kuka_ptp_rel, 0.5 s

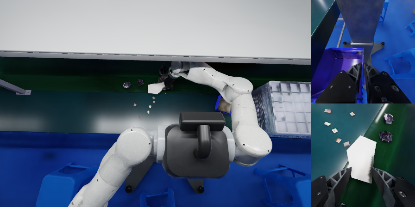R joints -25 -74 3 -71 8 19 61, 397 90 32, -13 40 -91, 88 47 8, 49. L joints -13 54 84 -121 33 -14 -40, -31 162 -54, 0 -59 -81, -100 -1 0, 3. Camera -9 135 1030, 26 0 -96, 3 -100 1

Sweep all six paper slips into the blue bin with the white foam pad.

R: PTP_REL {A1 -0.31, A2 -1.55, A3 -1.63, A4 0.65, A5 -1.18, A6 -3.32, A7 0.51}
R: GRIP(38.3)
L: GRIP(0.0)
